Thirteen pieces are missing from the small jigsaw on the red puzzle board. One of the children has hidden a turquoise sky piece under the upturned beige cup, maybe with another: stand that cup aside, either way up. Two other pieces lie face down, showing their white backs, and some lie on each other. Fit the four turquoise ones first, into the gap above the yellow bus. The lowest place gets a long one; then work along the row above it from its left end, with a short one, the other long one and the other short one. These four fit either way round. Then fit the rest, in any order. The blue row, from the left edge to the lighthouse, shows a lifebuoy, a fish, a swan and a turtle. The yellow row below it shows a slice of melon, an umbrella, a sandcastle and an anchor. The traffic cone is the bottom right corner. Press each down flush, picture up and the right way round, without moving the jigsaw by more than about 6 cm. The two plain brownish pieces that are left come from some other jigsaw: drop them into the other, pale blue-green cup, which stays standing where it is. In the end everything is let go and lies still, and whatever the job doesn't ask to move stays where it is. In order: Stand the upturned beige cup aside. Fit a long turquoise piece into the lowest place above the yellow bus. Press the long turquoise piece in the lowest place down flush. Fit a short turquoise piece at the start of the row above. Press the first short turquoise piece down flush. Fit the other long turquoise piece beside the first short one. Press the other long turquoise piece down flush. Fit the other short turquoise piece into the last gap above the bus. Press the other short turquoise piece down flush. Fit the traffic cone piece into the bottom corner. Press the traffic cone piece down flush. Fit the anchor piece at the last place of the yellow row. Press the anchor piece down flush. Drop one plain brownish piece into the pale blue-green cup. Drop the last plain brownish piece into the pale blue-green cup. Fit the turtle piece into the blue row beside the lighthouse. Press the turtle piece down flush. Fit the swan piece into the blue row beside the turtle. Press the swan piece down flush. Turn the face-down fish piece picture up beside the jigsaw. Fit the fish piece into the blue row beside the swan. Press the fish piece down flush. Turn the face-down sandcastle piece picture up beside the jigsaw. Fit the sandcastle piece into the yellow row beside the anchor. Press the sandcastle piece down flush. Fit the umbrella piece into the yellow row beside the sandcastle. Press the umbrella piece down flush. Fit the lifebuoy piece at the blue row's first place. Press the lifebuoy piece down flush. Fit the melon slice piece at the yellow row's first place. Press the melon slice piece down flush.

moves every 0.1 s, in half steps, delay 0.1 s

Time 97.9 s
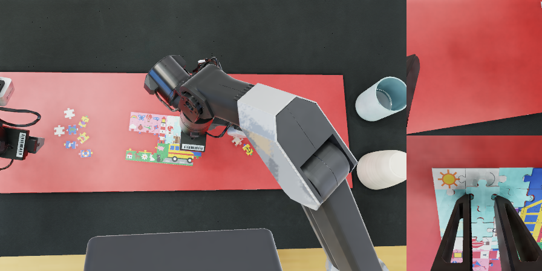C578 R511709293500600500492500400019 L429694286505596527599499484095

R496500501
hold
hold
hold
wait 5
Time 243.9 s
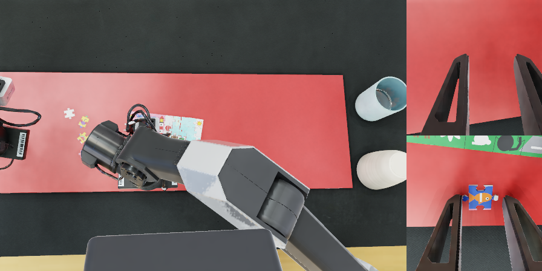C578 R491709268502600500600498503030 L429694287505596527599500484031

R498486502
R496488501
R498492502
R498494502
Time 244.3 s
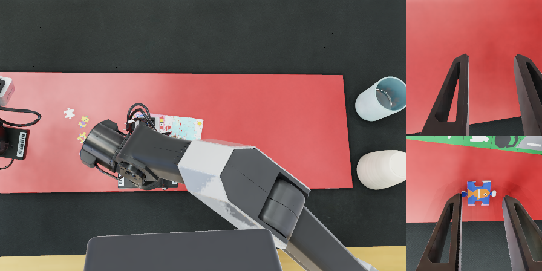C578 R491708268502600500600498503030 L429694287505596527599500484031

R498494500
R498494500
R498494502
hold
hold
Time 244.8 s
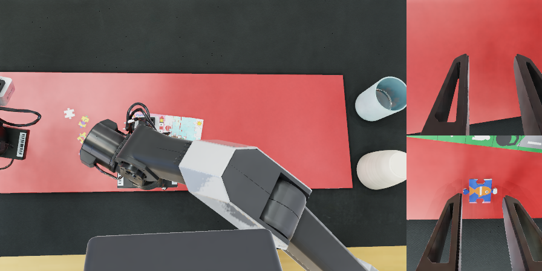C578 R491708268501600500600499503030 L429694287505596527599500484031

hold
R510490502 L509502498500506500509
R520478504502498500500 L520504494498512500509
R560476517506496501500 L557512483493536503505
R595480526508494502500 L589518474489556504500
R626482533509496498500 L615524469487570505500
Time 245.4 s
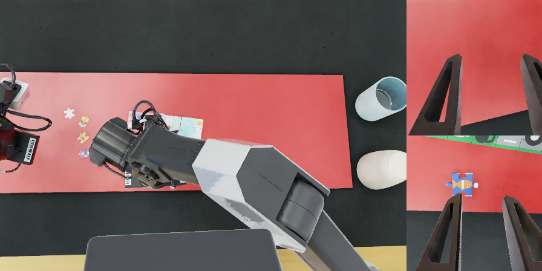C578 R497704270499600503600500506030 L436695285508597523595500468040

R630482534511496498500 L621526469486576507500
R630482532512496501500 L626528466488578508500
R633482530512496501500 L624530465488576510500
R635480531510496500500 L624530463489578512500
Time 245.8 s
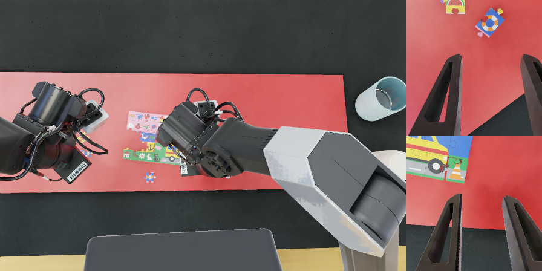C578 R521701277499599511599500512030 L459699279511599511566501425040

R633480530510496500500 L624532463491578514500
R630482532512498503500 L618536464493572515500
R629482530512498503500 L611540467495568513500
R625484527510498502500 L575534475498546510500
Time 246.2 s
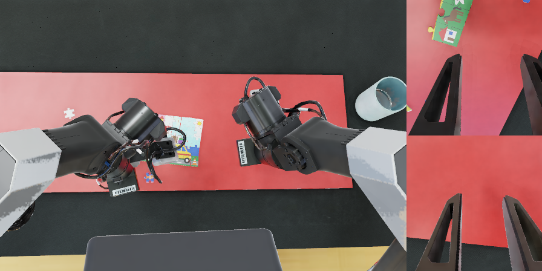C578 R546697284497598519598499518030 L482704273505600502520501402040

R617484525510498502500 L542524484499524506500
R582490518506502501500 L514512493497510503500
R549494508 L508502500
R518500502
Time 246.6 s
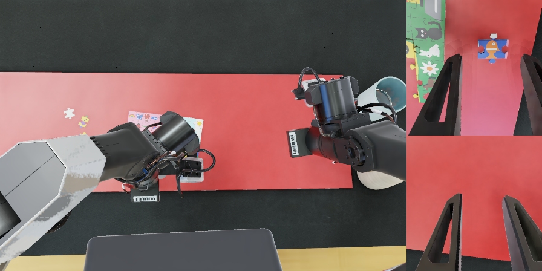C578 R565694289496597525598499520030 L490708270501600500504500400040

R508502500
hold
hold
hold
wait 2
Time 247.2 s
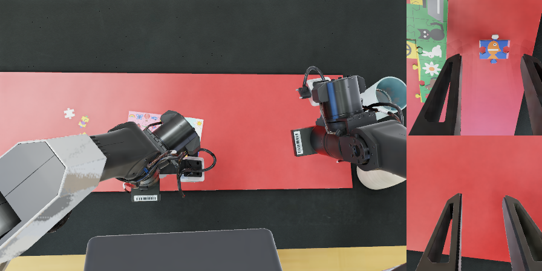C578 R566694289496597524598499520030 L490707270501600500503500400040

hold
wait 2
L495504497500500500488
L491506494500498500488
L491512494500498500493
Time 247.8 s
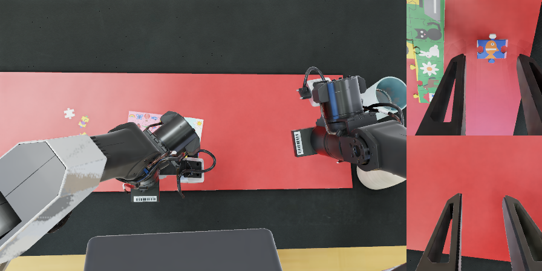C578 R566694289496597524598499520030 L489708269501600500503500400032

L496516499
L498514502
L498512500
L498508500
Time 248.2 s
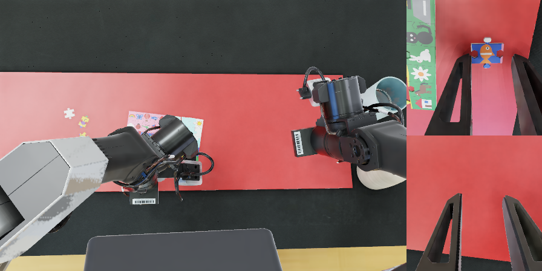C578 R566694289496597524598499520030 L489710269501600500503500400028

L498506500
L498506502
L498506500
L498506500
L498506502
L498506502
L498506500
L498506500
L498506500
L498504500
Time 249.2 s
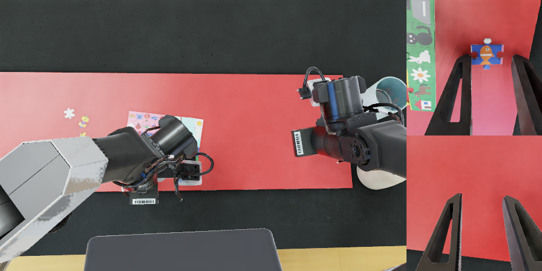C578 R566694289496597524598499520030 L489710269501600500503500400028

L498504500
L498506500
L498506500500500502495
L498506500500500502495
L498506502500500500495
L498504502502500500495
L498504502502498502495
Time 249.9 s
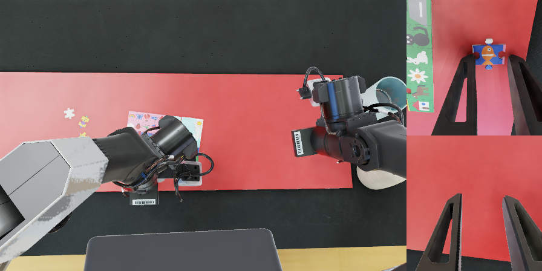C578 R566694289496597524598499520030 L489710268502600500503500400022

L497506503502498502495
L497506503502500502495
L497504503502500502495
L497504503500500502495
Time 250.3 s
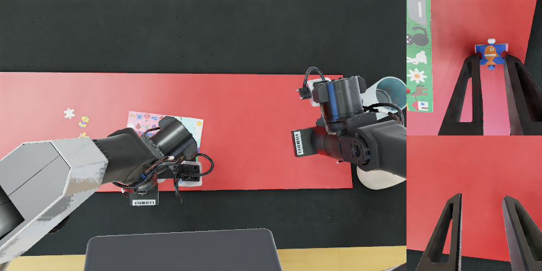C578 R566694289496597524598499520030 L489710268502600500503500400018

L497504503500500502495
L498502502500500502508
L498498502
L498492502
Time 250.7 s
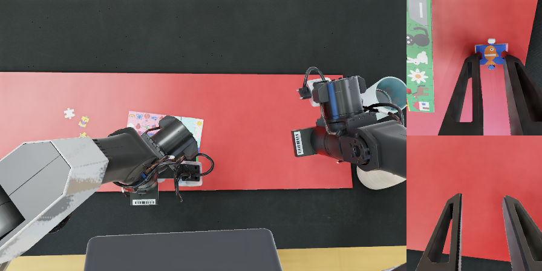C578 R566694289496597524598499520030 L489710268501600500503500400018

L498488502
L500486502
L500486500
L502486500
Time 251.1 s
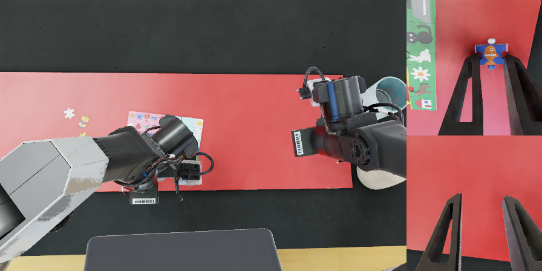C578 R566694289496597524598499520030 L489710269501600500503500400018

L502486500
L502488500
L502488500
L502488500
L504490501
L504492501
L502496500
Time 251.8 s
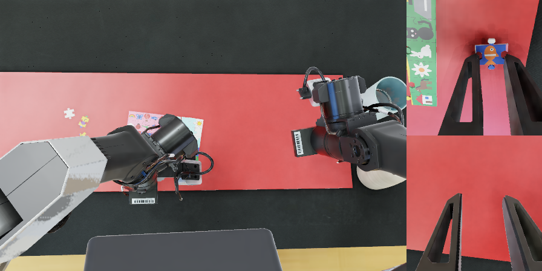C578 R566694289496597524598499520030 L489709269501600500503500400018

hold
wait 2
L500492502500490500500
L499482504500480500500
L497484512502448498500
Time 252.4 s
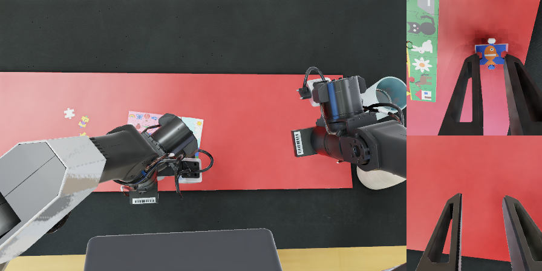C578 R566694289496597524598499520030 L488708269500600500508500400018

L496492518502418498500
L493500521500404500500
L493502523500398500500
L493502523500396500500
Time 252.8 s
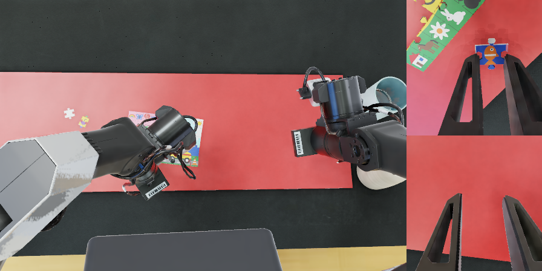C578 R566694289496597524598499520030 L488705272502600501565500424018

L491504521498396502500
L491506521498396500500
L491506521500396500500
L491506521498396500500
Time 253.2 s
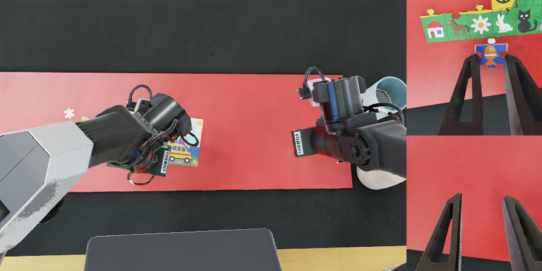C578 R566694289496597524598499520030 L487705277502600501600499493018

L493506521498396500500
L491506521498396502500
L492506519498398502500
L491506521500398502500
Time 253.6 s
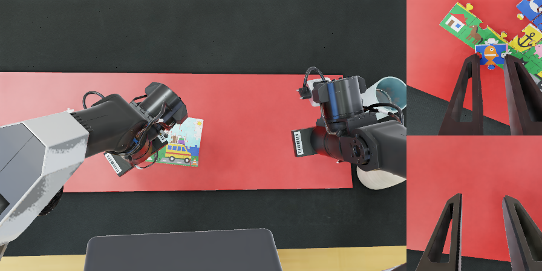C578 R566694289496597524598499520030 L485705281502600502575498566018

L491506521500398502500
L494506517498424500500
L495508513498450500500
L497512514500474502500
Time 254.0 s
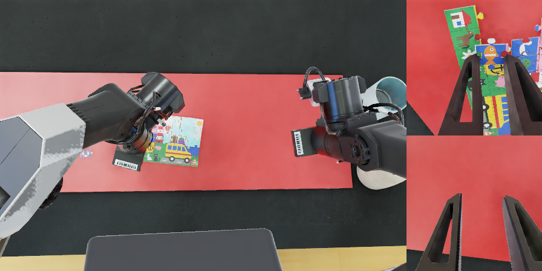C578 R566694289496597524598499520030 L484705285501600502520498598018

L499514514500494502500
L501518516
L500518518
L499516512
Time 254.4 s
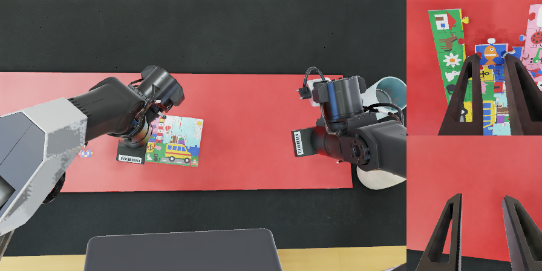C578 R566694289496597524598499520030 L485707288501600502513498599018

L499512506
L498510502
L498506502
L498506500
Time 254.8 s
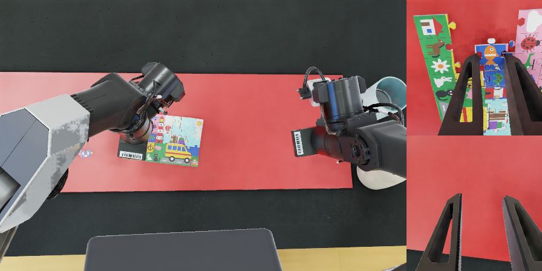C578 R566694289496597524598499520030 L485708289501600502513498599018

L498506500
L498506500
L498506500
hold
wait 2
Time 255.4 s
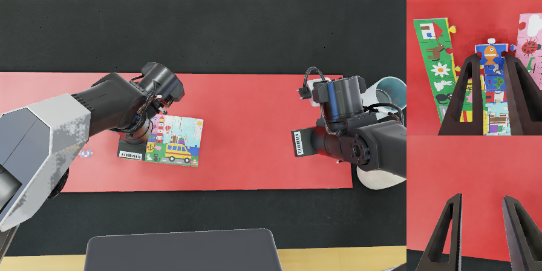C578 R566694289496597524598499520030 L484709289501600501513499599018

hold
L501502506
L500504510
L498504508
L500504502
hold
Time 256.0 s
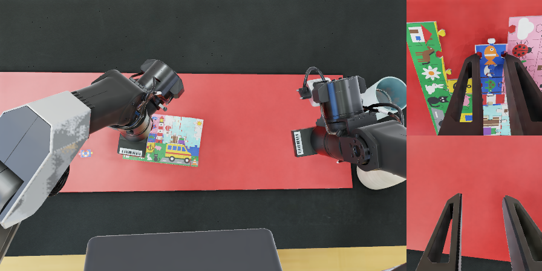C578 R566694289496597524598499520030 L485709291501600502513498599018

hold
hold
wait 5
L500500500500500500514
hold
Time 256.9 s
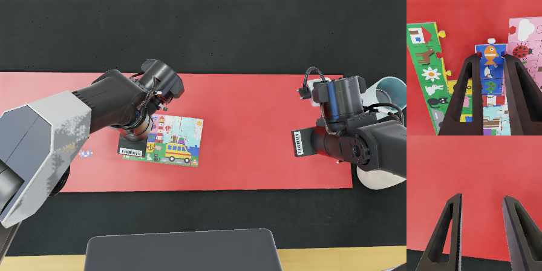C578 R566694289496597524598499520030 L484709291501600502513498599021

L500500500500500500496
L500500500500500500491
hold
hold
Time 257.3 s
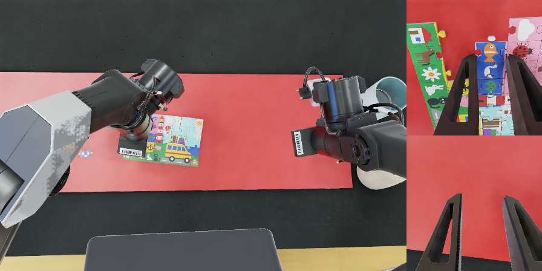C578 R566694289496597524598499520030 L484709291501600502513498599022

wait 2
L500498500
L500496502
L502494502
L502494502
L502496502
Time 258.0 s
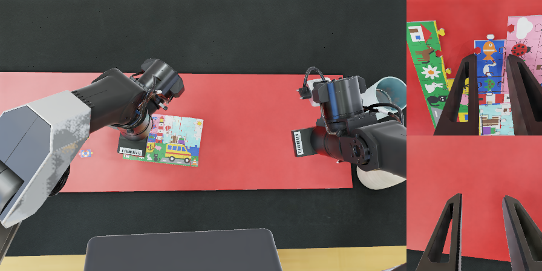C578 R566694289496597524598499520030 L485709291501600501513498599022

hold
hold
hold
hold
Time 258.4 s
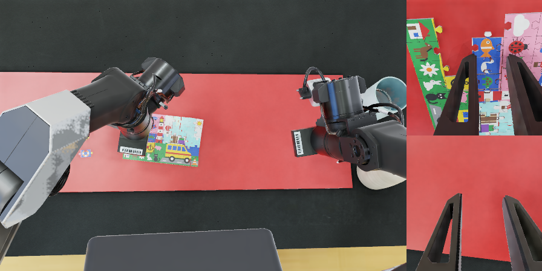C578 R566694289496597524598499520030 L485708291501600502513498599022

L492500498502500498484
L484500497502500498484
L485506495498500502493
L492508498
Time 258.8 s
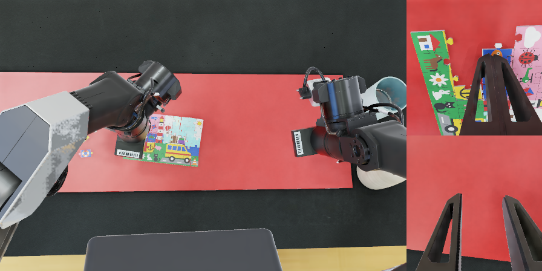C578 R566694289496597524598499520030 L483709290500600501513499599002

L498512498498500502500
L497514493
L499510496
L499508496
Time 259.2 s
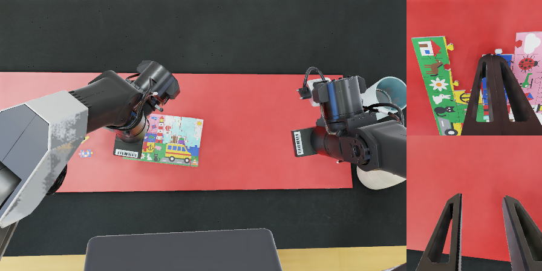C578 R566694289496597524598499520030 L482710290500600501513499599001

L498506498
L498504498
L498504498
L500506498
L500506500
L500506498
L498506498
L498504498
L498504498
L498504498
L498504498
L498504498
L498504498
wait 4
L500496502500500498500
L501486504502500498500
L503466513507498495500
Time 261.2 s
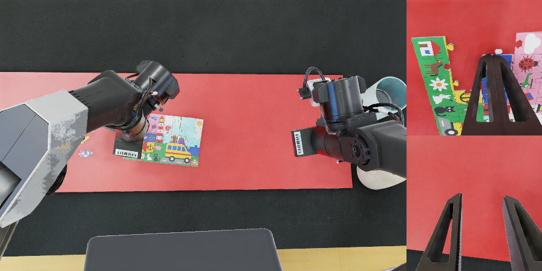C578 R566694289496597524598499520030 L482710290500600500513500599001

L508444520512498492500
L497450522512508492500
L486462519509520494500
L444476523502552498500
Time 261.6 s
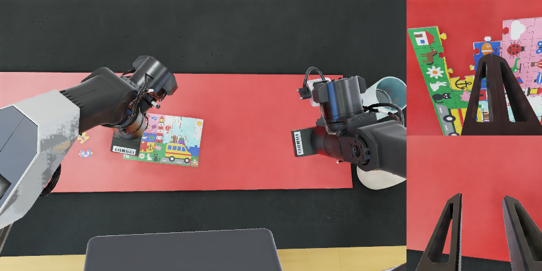C578 R566694289496597524598499520030 L482706291502600503518496598001

L414480531500582500500
L390480538502594500500
L383476540504600501500
L392480536505588503500
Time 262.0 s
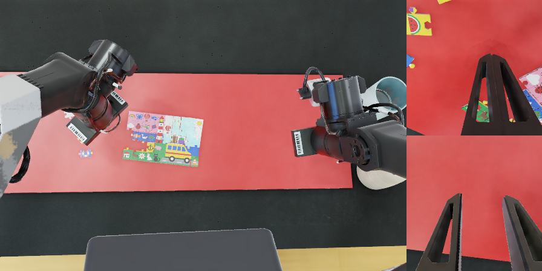C578 R566694289496597524598499520030 L465706296502600499575499566001

L405484533505576503500
L442496522504544501500
L472506517504516499500
L492508509504506499500
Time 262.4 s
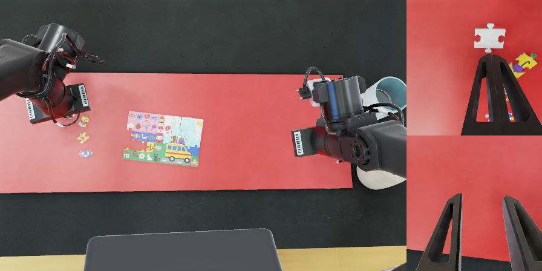C578 R566694289496597524598499520030 L449707300500600499596500526001

L499504506
L501496506
L500490508
L500488508
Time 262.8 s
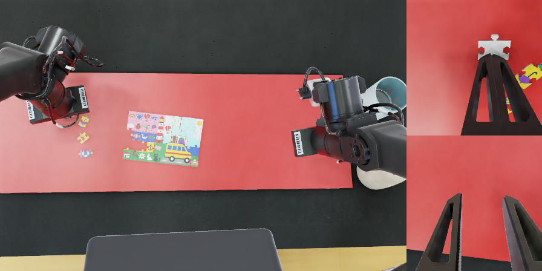C578 R566694289496597524598499520030 L449709300500600499597500524001

L500486508
L500486508
L502486509
L501490506
L501492504
L501492504
L502496502
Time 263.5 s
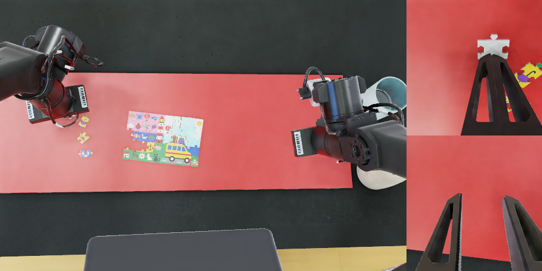C578 R566694289496597524598499520030 L449708300500600499597500524001

hold
hold
hold
L500504502500500500526
L499508506500502500526
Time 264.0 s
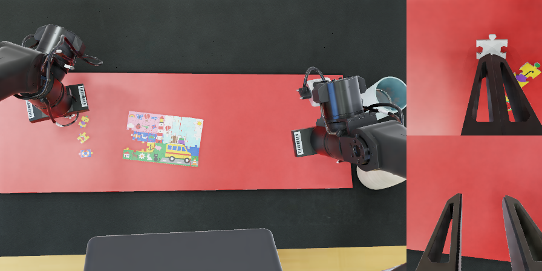C578 R566694289496597524598499520030 L449708301501600500597499525007

L501514504500502500515
L500520502
L498520498
L497516495
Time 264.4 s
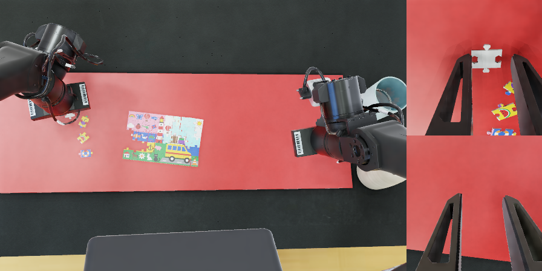C578 R566694289496597524598499520030 L449709302501600502597499524028

L497510495
L498508498
L498506498
L498506498
L499506496
L498506498
L498506498
L498506498
L498506498
L498504498
L498504498
L498504498
L498504498
L498504498
L498504498
L498504498
L498504498500500502495
L498504498500500502495
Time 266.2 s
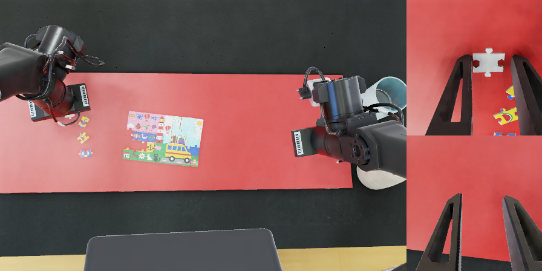C578 R566694289496597524598499520030 L449710302501600501597499524027

L500504498500500500495
L502504498498500500495
L502504498498500500495
L502504498498500500495
